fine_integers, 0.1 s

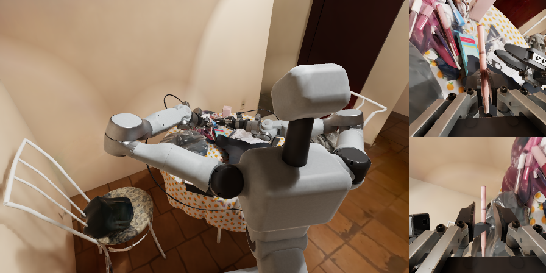R 588 124 167, 56 81 -16, 20 -33 -92, 26. L 565 160 149, 52 -58 -63, -21 -80 56, 8. Camera -443 329 821, 80 -11 -59, -13 -99 -1
58822,12359,16696,-17735,2221,-7062,2641,56497,15997,14899,23824,-440,7673,838

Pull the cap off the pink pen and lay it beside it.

60462,14304,16242,-17765,2200,-6894,2586,56498,16001,14896,23838,-444,7693,0
